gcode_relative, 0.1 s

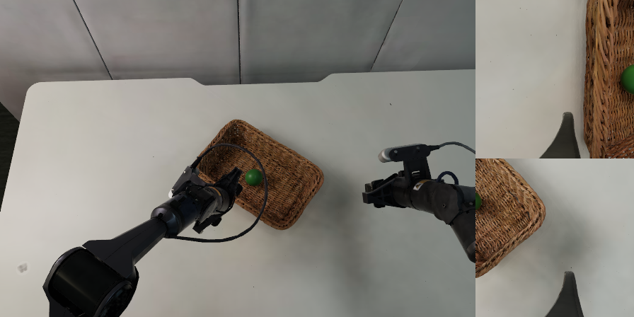R 316 -257 208, 47 19 -86, 19 -98 -11, 62. L 328 81 110, 32 -22 -92, 70 -60 39, 57. Camera 4 50 1036, 42 0 -91, -2 -100 -1

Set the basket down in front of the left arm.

T1 G91 G1 X0.0 Y0.0 Z0.0 A0.0 B0.0 C0.0 S62.4
T2 G91 G1 X0.9 Y-2.6 Z-1.7 A-0.1 B0.4 C0.5 S56.3
